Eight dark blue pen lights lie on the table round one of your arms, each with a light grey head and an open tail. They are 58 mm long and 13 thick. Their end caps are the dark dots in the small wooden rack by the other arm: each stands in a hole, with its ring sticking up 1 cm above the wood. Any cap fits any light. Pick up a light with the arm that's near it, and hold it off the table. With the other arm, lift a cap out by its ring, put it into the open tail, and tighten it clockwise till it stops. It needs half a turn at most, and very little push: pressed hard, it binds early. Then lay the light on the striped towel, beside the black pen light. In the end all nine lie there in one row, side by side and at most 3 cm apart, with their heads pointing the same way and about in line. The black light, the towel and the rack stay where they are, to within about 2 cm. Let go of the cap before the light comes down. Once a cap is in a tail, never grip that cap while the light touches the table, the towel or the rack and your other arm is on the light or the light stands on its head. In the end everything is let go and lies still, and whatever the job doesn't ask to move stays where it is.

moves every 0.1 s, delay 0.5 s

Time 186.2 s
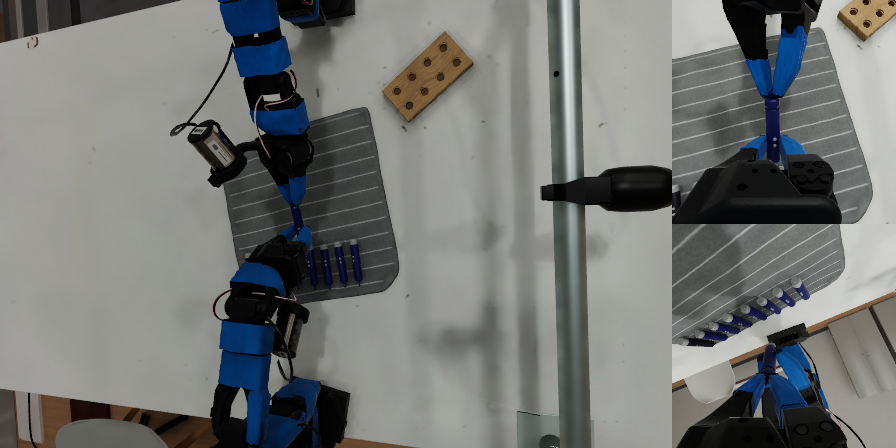C610 R441642241503549413409537518004 L440648234500587549400500499011

R499497497499510483497
R498497497499510483497
R498498498499510483497
R498497497499510483497
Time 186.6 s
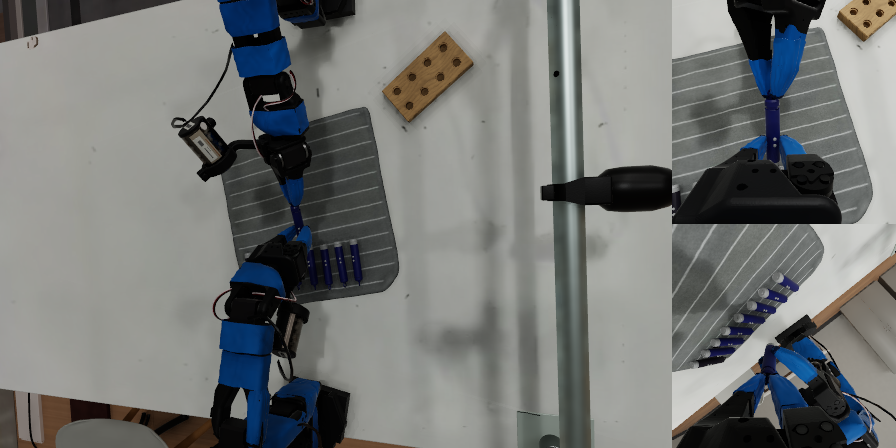C610 R440641241503548413425559530004 L440648234500587549400500499011

R498498498500510483497
R498498498499510482497
R497498498499510482497
R497498498500510483497
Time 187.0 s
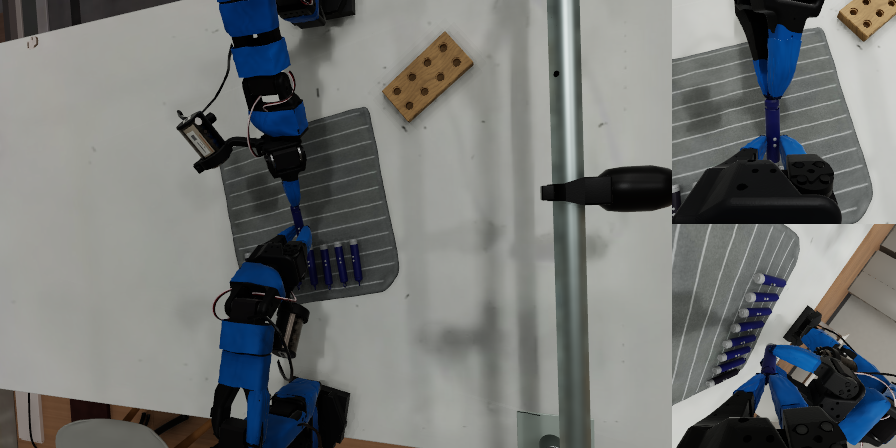C610 R440640240502548412447575540004 L440648234500587549400500499011

R497499498499510483497
R497498498499510483497
R498499499500510483497
R498499499499510483497
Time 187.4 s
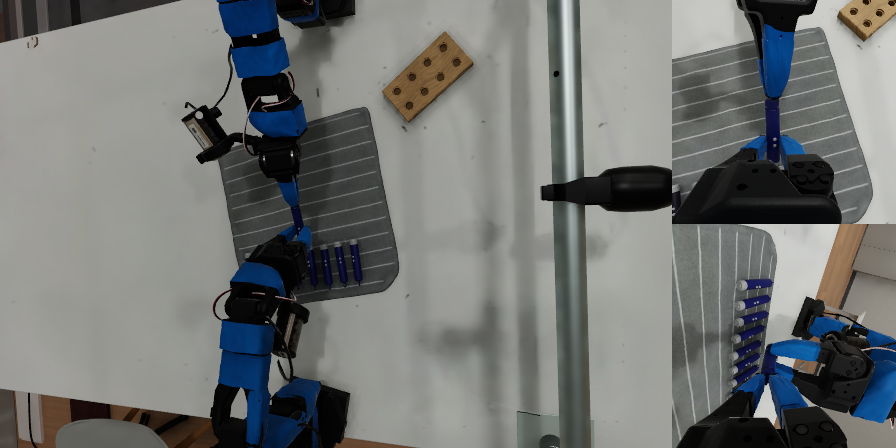C610 R439640240502548413475585546004 L440648234500587549400500499011

R497499499498510483497
R497499499499510483497
R497501500500510482497
R497500500499510482497
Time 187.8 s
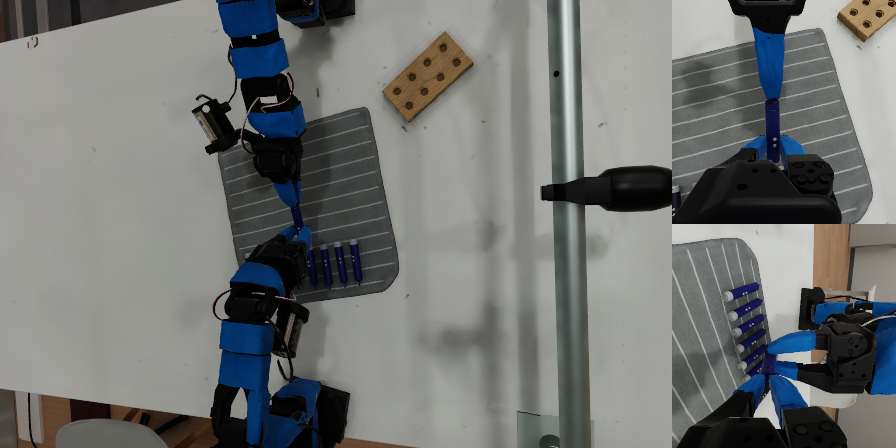C610 R438640239501549413504587549004 L440648234500587550400500499011

R497501500500510483497
R497501500500510483497
R498501500499510483497
R498501500499510482497
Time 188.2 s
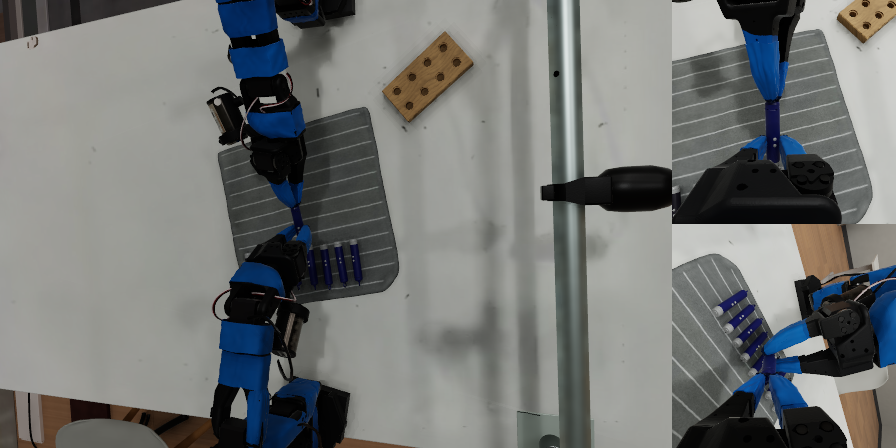C610 R437640239501548413532583546004 L440648234500587550400500499011

R497502501500510482497
R498502501500510483497
R498502501499510483497
R498502501499510483497
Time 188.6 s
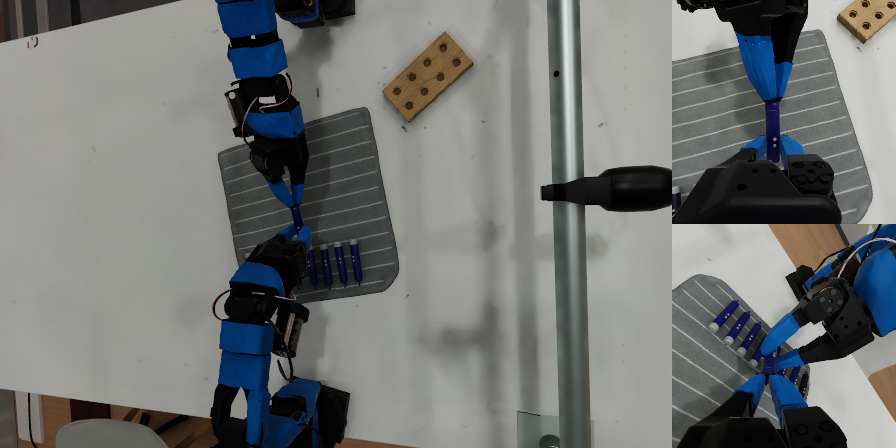C610 R436640240500549413558571540004 L440648234500587550400500499011

R498502501499511482497
R498501500499510482497
R499502501499510483497
R498502501499510483497
